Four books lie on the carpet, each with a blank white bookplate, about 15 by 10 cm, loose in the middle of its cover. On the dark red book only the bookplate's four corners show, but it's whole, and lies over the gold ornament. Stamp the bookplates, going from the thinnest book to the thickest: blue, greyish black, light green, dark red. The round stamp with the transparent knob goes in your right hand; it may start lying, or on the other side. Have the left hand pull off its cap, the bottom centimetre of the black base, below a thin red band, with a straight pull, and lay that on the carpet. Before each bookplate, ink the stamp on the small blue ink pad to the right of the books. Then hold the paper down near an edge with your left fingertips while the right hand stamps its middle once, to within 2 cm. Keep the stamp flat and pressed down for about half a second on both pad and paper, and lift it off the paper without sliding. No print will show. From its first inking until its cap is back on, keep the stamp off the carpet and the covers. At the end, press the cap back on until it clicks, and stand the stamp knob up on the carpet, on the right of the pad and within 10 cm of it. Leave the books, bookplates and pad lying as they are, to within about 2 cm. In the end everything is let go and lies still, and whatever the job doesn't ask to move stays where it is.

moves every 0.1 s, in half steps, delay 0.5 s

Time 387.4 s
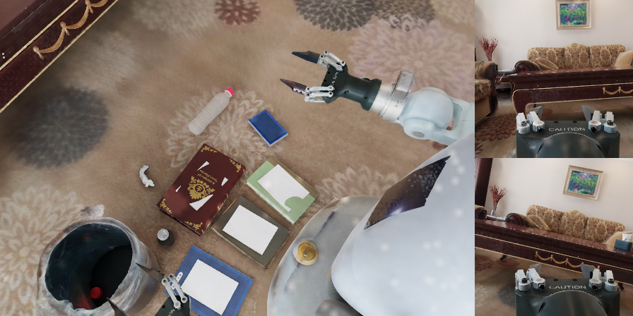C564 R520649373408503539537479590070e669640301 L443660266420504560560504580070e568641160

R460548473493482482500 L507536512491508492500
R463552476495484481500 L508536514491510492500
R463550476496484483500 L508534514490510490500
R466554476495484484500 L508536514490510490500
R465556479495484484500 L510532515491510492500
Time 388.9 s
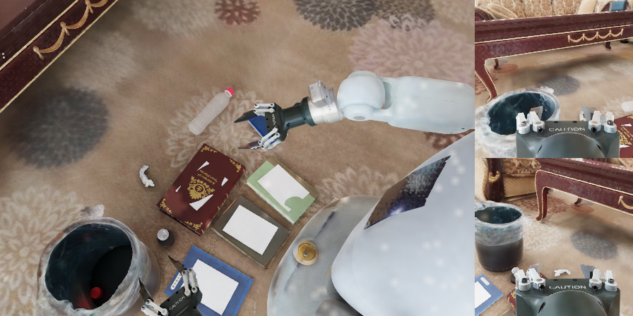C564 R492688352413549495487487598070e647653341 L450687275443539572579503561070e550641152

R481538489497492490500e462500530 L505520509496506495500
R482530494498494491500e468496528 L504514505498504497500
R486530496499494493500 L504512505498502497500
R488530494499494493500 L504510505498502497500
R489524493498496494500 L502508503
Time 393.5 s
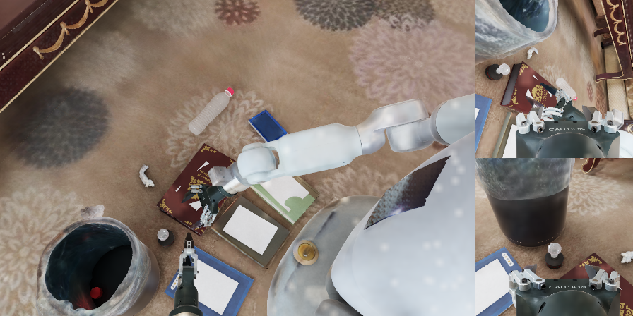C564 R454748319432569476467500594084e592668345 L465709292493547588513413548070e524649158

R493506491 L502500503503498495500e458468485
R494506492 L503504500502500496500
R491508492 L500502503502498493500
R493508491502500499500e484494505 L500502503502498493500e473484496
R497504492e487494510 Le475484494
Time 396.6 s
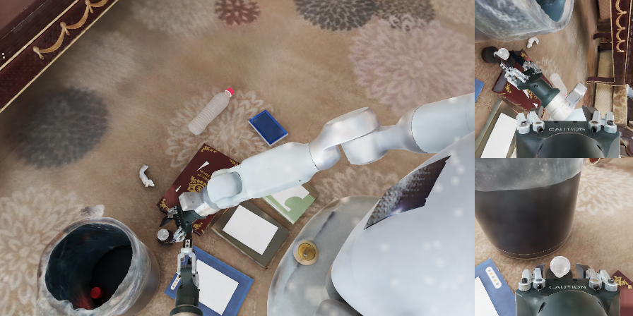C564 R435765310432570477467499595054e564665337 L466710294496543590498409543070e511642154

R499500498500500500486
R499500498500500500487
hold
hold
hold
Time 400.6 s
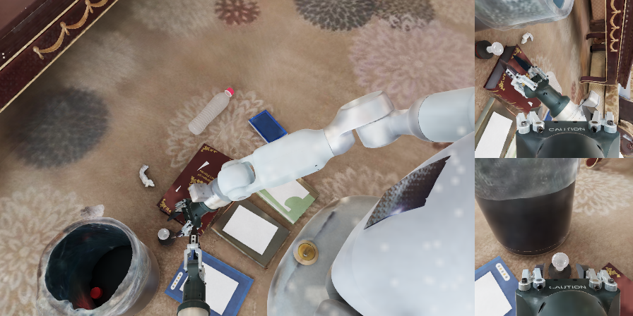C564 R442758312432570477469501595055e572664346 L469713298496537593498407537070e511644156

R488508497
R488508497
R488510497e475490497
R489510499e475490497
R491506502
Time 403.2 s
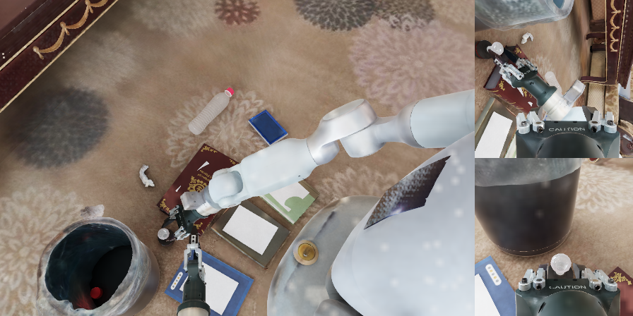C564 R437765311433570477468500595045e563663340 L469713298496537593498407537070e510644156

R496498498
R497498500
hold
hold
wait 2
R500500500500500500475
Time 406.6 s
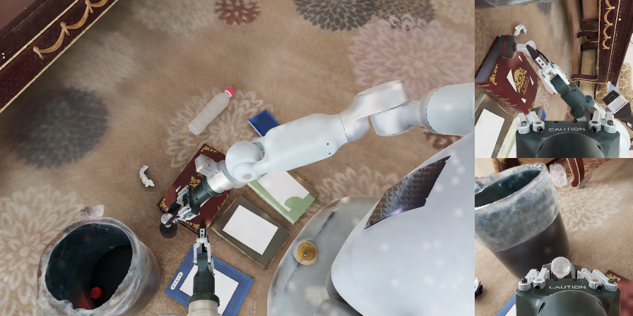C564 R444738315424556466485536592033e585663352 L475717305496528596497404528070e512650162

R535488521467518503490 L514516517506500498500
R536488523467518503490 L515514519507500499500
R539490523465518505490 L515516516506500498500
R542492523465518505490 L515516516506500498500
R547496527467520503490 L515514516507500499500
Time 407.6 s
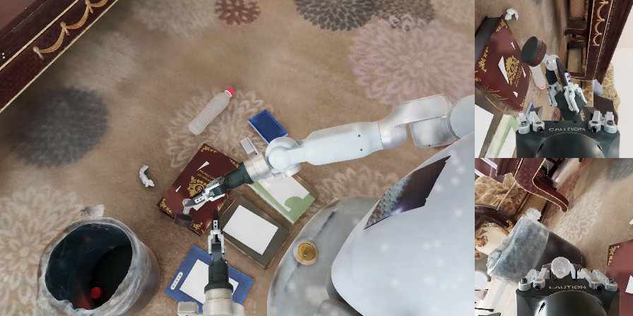C564 R460730325409527468505584554033e609667345 L482723314497515599495401515070e516660171

R563506534468516502490 L514514514504500499500
R558508531473514501490 L510512510504500499500
R542506523481510502490 L508508507
R535506518486508501490 L505506506503498500500
R531504516487506500490 L504504505
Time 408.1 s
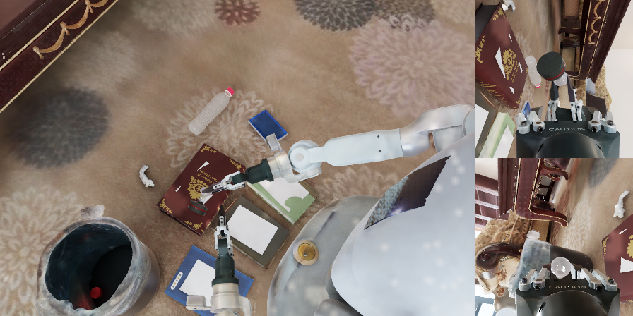C564 R473728332404513477508597524033e621667340 L486726318497510599494401510070e518664176

R530506515489506499490e519500482 L505504503
R524504511490506500490e515500483 L501502502
R517502509493504501490 L501502502
R514502504496502501490 L501502502
R513502507496504501490 L502502503
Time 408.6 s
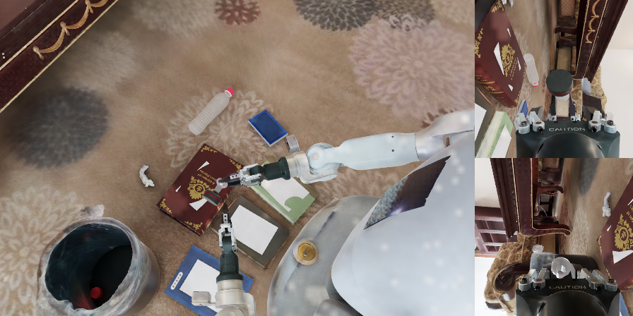C564 R483728338402508483508600505033e628667336 L488728320496507600493400507070e519666179

R518504506493504501490 L504502505503500500500
R518504506493502501490 L504502505
R512504506 L501504502
R509504505
R506502501
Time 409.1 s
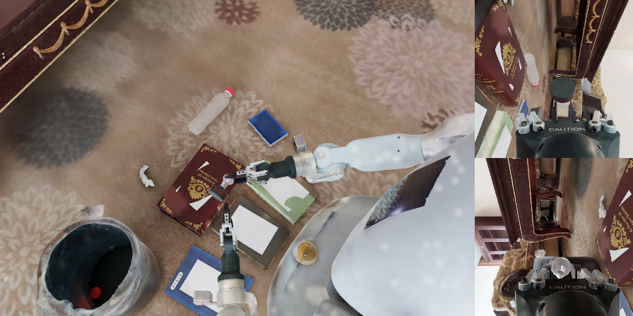C564 R487728341401507486507600499033e630666334 L488728321496507600493400507070e519666180

R506502501
R503502500
R503502500
hold
hold
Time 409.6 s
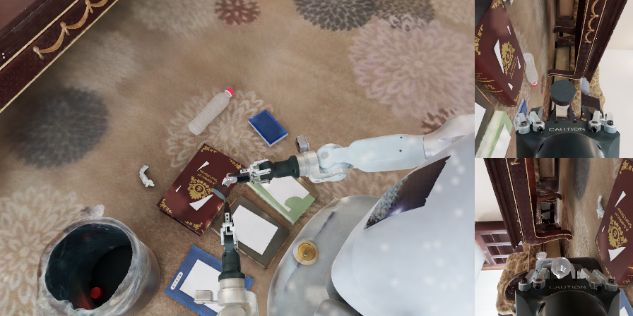C564 R489729342401506487507600496033e631666334 L489729321496506600493400505070e519667181

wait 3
L492500506
L483500514
L477500523500502500500
L478502527
L482502525
L488504520
L492504512497500500500
L496502511
L497498512
L497498515
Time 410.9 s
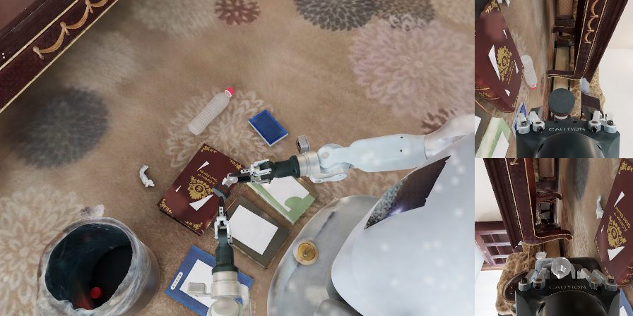C564 R489729342401506487506600496033e632666334 L484728327497505600494400505070e517669185

L498502514
L502504512
L501502507
hold
L500502500500500500473e489498499
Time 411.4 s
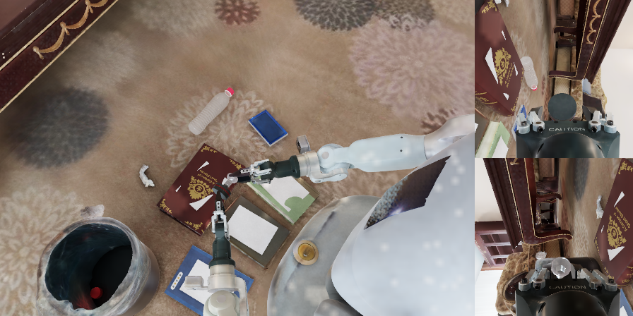C564 R489729342401506487506600496033e632666334 L483729330497506600494400506070e516670188

L500502500500500500473e489498499
L499502498500502500480
L498500497500500500492
L496500498500500500492
L496500498500500500492
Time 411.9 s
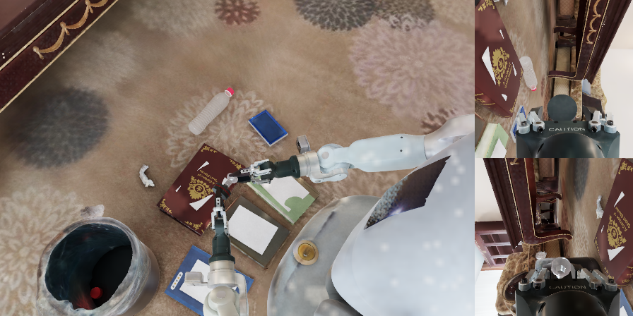C564 R489729342401506487506600496033e632666334 L483729332496506600494400506063e515670189

hold
hold
hold
hold
L491500489
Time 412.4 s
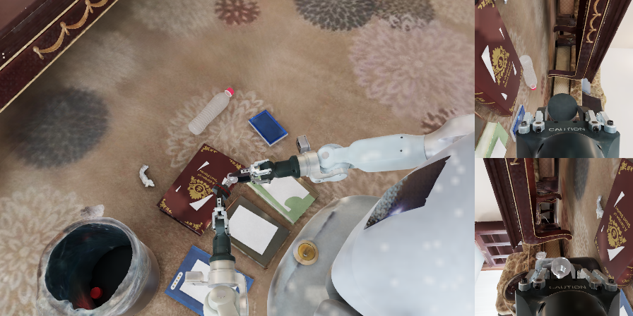C564 R489729342401506487506600496033e632666334 L483729332497506600494400506052e514670189

L484500480
L475504469495500504490
L473506466492502506490
L472512471484504515490
L477520480477504523490
R503502508503500498490 L477518487476506527490
R507506515508500497490 L477518487476506527490
R513508533518496491490 L476518486476506527490
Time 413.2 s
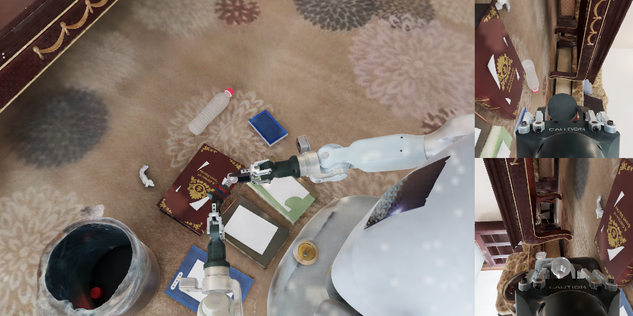C564 R489729342401506487506600496033e632666334 L478730326497509600496400509051e511668186

R521512545526494487490 L482520487474506526490
R521510562533492487490 L480518488473506527490
R523512564536492487490 L478518489474508528490
R522512567536492487490 L478518489476508527490
R524514562534492485490 L479520486476506527490
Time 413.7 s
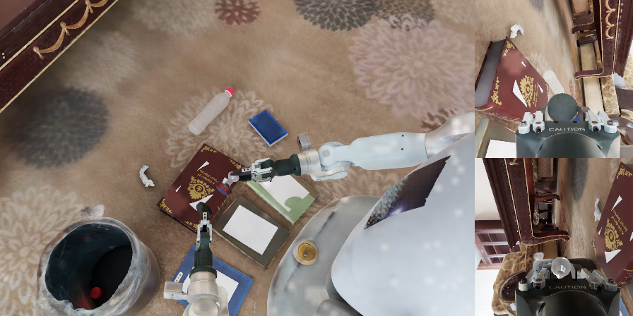C564 R491731344402511486511599502033e633664337 L470737320496531595519407532051e506663181

R523514564536492484490 L480520488473506527490e494498502
R524514562536492484490 L480520488473506527490e495502507
R524512562534492485490 L477518490476506527490
R524512562534490485490 L480520491476508527490
R523514564534490485490 L481522489474508526490
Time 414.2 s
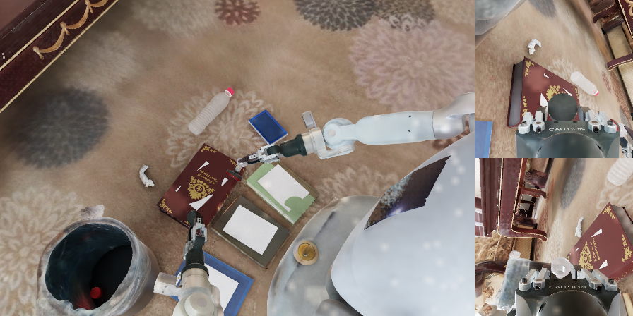C564 R498736360405528485523592533033e636657346 L462744315490552585543425551051e501660179

R521514565534492485490e504484517 L480522488474506526490
R524514562536492484490e503486513 L480522488473506527490
R526512564534492485490 L484524490473506527490
R524512565534492485490 L482522494474506526490
R522514567534492485490 L483524491474506526490
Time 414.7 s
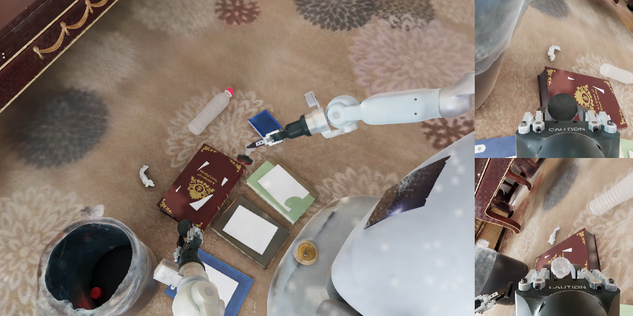C564 R506740376412546490531573561033e638650354 L455750310478568570561453564052e498660181

R526516564536492484490 L484540490478506520490
R527516566536492484490 L491556492481506518490
R523514561532492485490 L497566492487502510490e519524533
R518512552527494489490 L506562498494502502490e521522529
R514508540521496491490 L505550496
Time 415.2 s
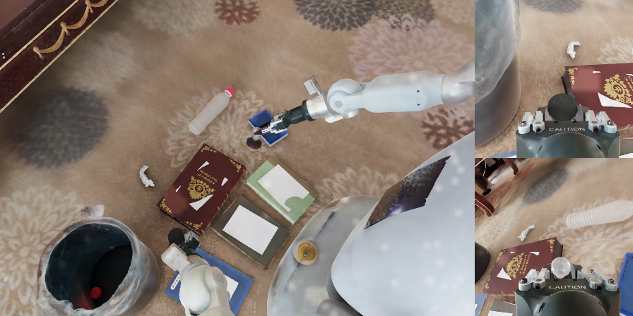C564 R513745393420560500534545583033e639646359 L447756306462576553571487569052e496662186

R512510531517496492490 L502540493
R510506528515496493490 L507532499
R510504525513498494490 L508528501
R506502521510498497490 L508522501
R502502516508498497490 L507518502
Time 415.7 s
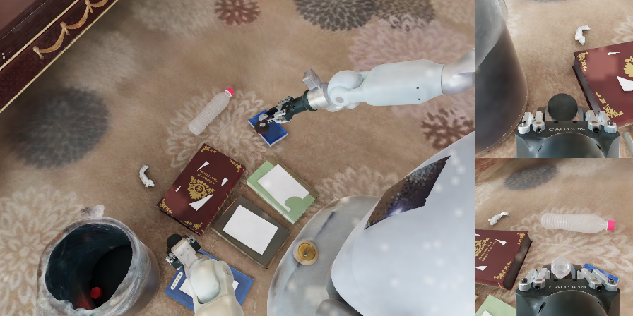C564 R519749406428568513532517593033e638643363 L445769304457577547574500568052e498666193

R504502515508498497490 L508514504
R504502515508498497490e499506496 L510512503
R506504513508498497490e499506496 L511512501
R504504512506500498490 L513512500
R502504503 L512508503
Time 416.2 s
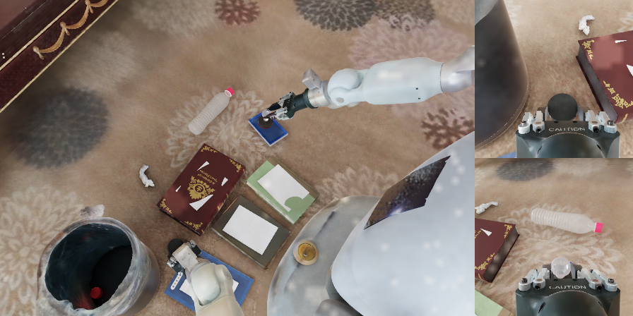C564 R521750412431570518531506595033e637642364 L445775303457577547574500568052e499667195

L511504504
R498502497 L509502505
R498502497 L509502505
R498502497 L509502505
L507502502
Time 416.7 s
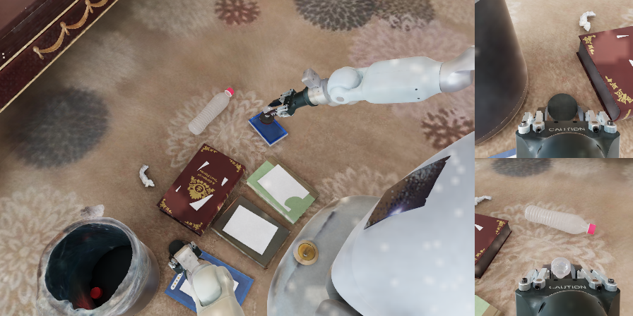C564 R522751415432571521530500596033e637643363 L445778302457577547573500568052e499668196

L504502499
L503500500
hold
hold
hold
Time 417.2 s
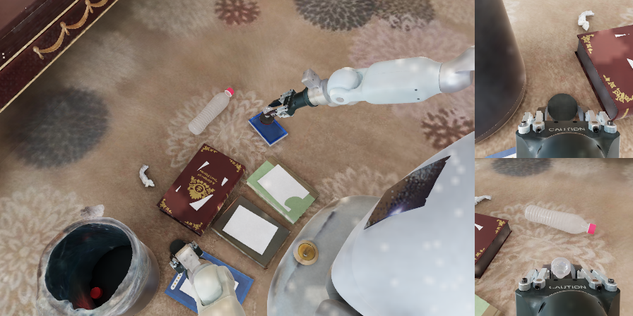C564 R522751415432570521530500596033e637643363 L446778303457577547574500568052e499668196

hold
L500500500
L499500498500500503517
L499500498500500503517
L502502499500498500514
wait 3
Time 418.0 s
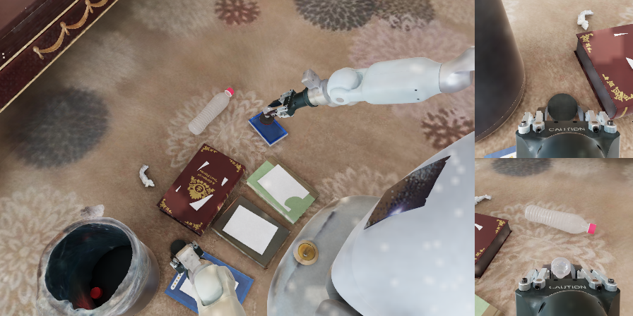C564 R522751415432570521530500596033e637643363 L446778303457577547574500567053e500668196

hold
L494490505
L490478510
L501464494500504500460
L507456474501506502460
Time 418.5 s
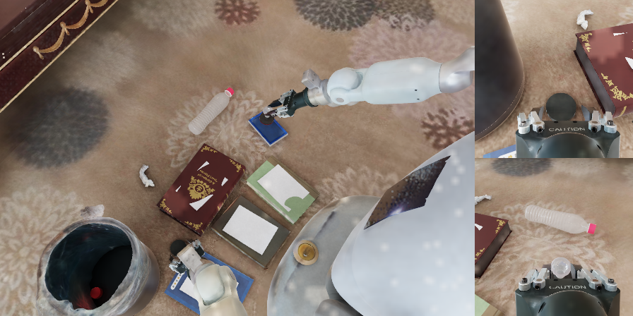C564 R522751415432570521530500596033e637643363 L447778303457577547574500568067e500668195

L520472451500508500460
L534484447500510500461
L535492441500512500473
L538498442500514500488
L537500440500514500500
L537500440500514500500
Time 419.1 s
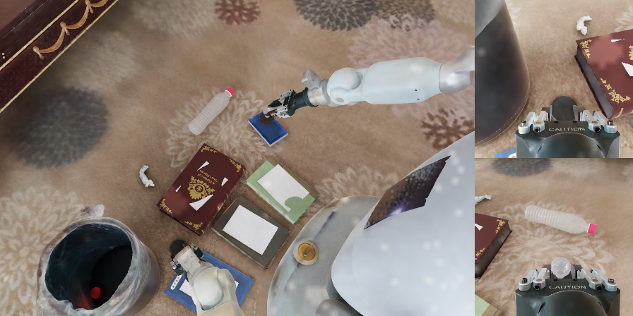C564 R522751415432570521530500596033e637643363 L448771299458577548576500565027e499664189

L537500437500514500500
L535500439500514500500e508466453
R502512499 L538506439499514498500e510470458
R502524499 L533508443500512500500
R502520499 L517506463500506500500
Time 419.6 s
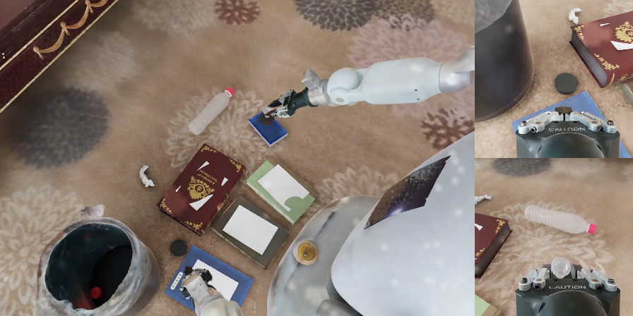C564 R522751415432570521530500596033e637643363 L456770284463577553582500557000e498656175

R503526500 L513518474499504498500
R502532503 L512524480
R506538498 L511528476498502501500
R506530501 L513522484
R504522502 L511516488
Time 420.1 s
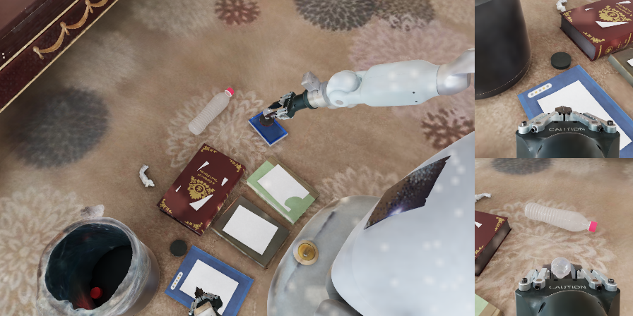C564 R522754414432571521529500596033e635645362 L463771270469577556588500548000e499650166

R506516501 L508512491
R507514499 L507510492
R507514499 L508508494
R506514498 L508508494
R506510498 L508510491
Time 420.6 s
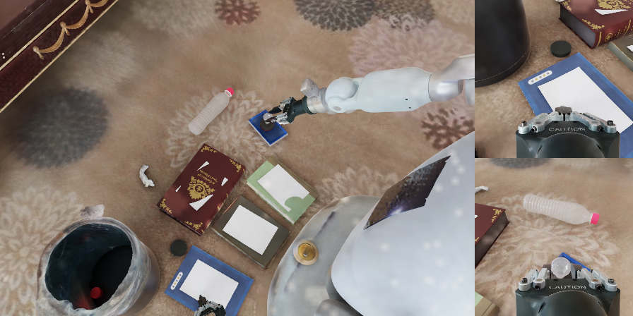C564 R523761414432570521530500596033e632648361 L465776266469576556588501547000e500650166

R506508498 L510512490
R504506499 L510512490
R503506498 L510510490
R503504498 L511508491
R503504498 L509508493
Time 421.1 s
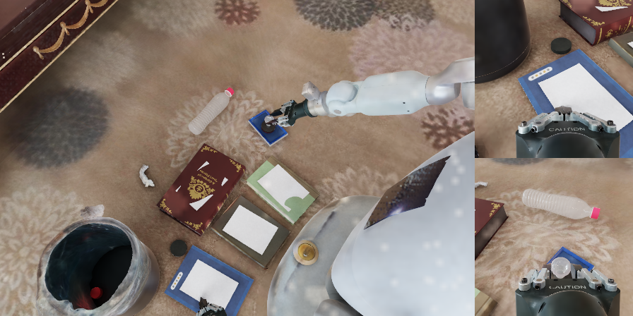C564 R525764414432570521530500596033e631650360 L465777266469576557588501547000e501650166

R503504498 L509508493
R503504498 L509508493
R503504498 L509508493
R503504498 L509508493
R496494501 L509508493
R488482502 L508508494
R486448496 L508508494
R483414491 L509508493
R478412472500494503490 L509508493
R473428450500488503490 L508508494
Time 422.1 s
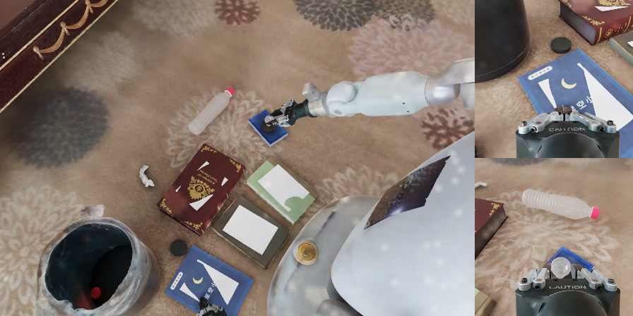C564 R524765414432570521530500596033e632649361 L466777265469576557588501547000e501650166

R473458437500486503490 L508508494
R472474436500486503490 L508508494
R474490432500486500490 L507508492
R475494430500486500490e504510489 L509508493
R474494432498486501490e502512486 L509508493
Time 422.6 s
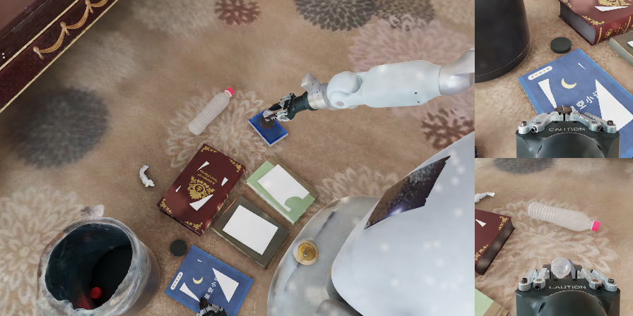C564 R521750409432571519527500596033e637643363 L466777265469576557588501547000e501650166

R472494430498486501490 L508508494
R472494433501486502490 L508508494
R469496430500486503490 L507508492
R469494430498486501490 L509508493
R470494434498486501490 L508508494
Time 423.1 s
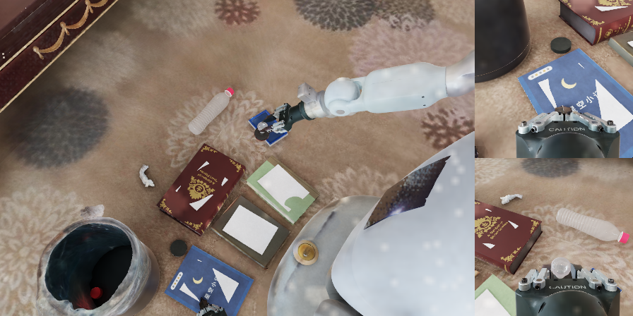C564 R515748393430571511515500599033e639643362 L466777265469576557588501547000e501650166

R468490434500486503490 L508508494
R471494431500486503490 L509508493
R471492431500486503490 L507508492
R470494434500486500490 L507508492
R469492432500486500490 L509508493
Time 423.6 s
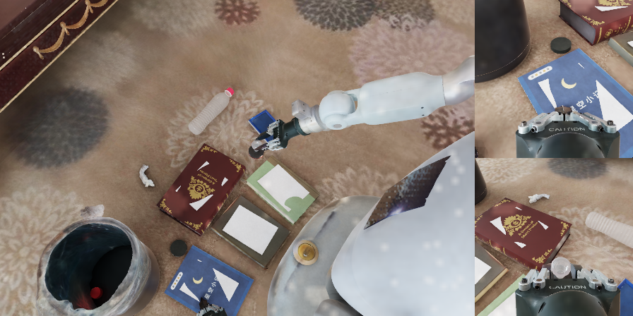C564 R509748376429571502503500600033e637646360 L466777265469576557588501547000e501650166

R469490432500486503490 L509508493
R471492431500486503490e486522486 L507508492
R472494433498486501490e483522485 L508508494
R469492432498486501490 L508508494
R473496434500486500490 L507508492
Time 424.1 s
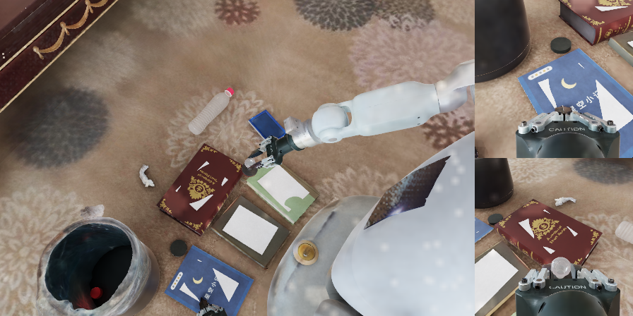C564 R503748359430571494491500600033e634649359 L466777265469576557588501547000e501650166

R469492432498486501490 L508508491
R472492433498486501490 L509508493
R470492434500486503490 L508508494
R470494434500484503490 L507508492
R472494433498484501490 L507508492
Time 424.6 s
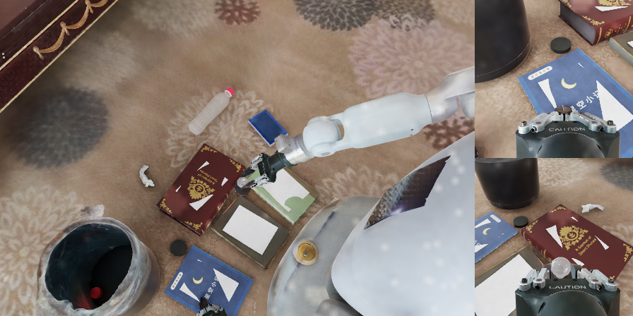C564 R496748342431571485478500598033e629654357 L466777265469576557588501547000e501650166

R473496437500486500490 L508508494
R472496436500488500490 L509508493
R472496433498486501490 L507508492
R473496434500486503490 L507508492
R473496437501486502490 L508508494
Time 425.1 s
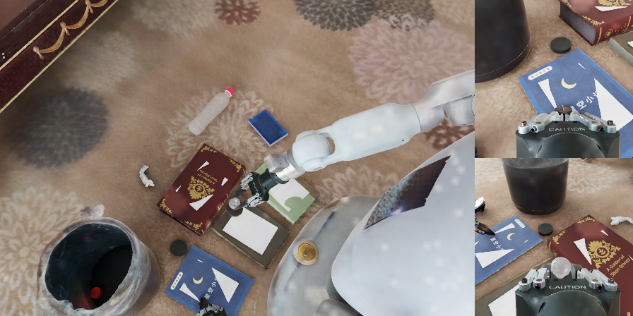C564 R490747325433570476466500594033e623658355 L466777265469576557588501547000e501650166

R474496436500486500490 L508508494
R472494436500486500490 L507508492
R473496437500486500490 L507508492
R473496434498486501490 L508508494
R473498437498486501490 L508508494
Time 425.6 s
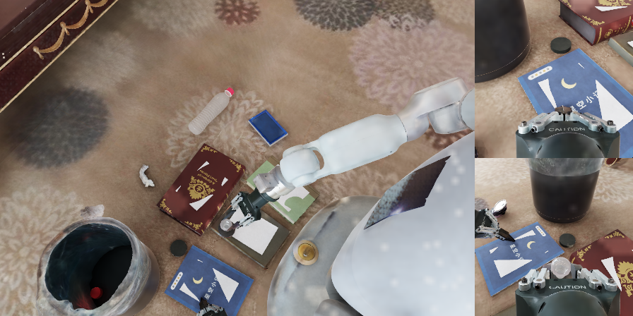C564 R484747308437570468455500589033e614662352 L466777265469576557588501547000e501650166

R474500439500486500490 L507508492
R473498437500486500490 L507508492
R474498436500486500490 L508508494
R474506439500488500490 L509508493
R475516440501488502490 L508508491
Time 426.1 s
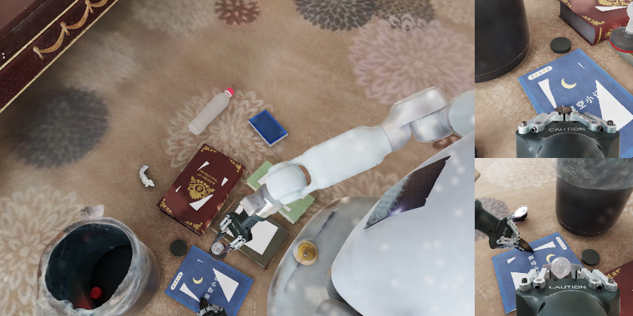C564 R477747291441570460444500583033e603666349 L466777265469576557588501547000e501650166

R482538455500490500490 L507508492
R488552469500492500490 L508508494
R495540491 L508508494
R500534500 L507508492
R497534502 L507508492
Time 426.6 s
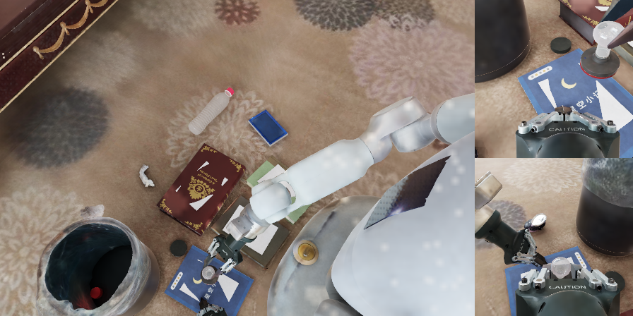C564 R471749275446570454435500576033e592668344 L466777265469576557588501547000e501650166

R501540502 L509508493
R501530502 L509508493
R504522502 L507508492
R504518502 L508508494
R505516503 L508508494
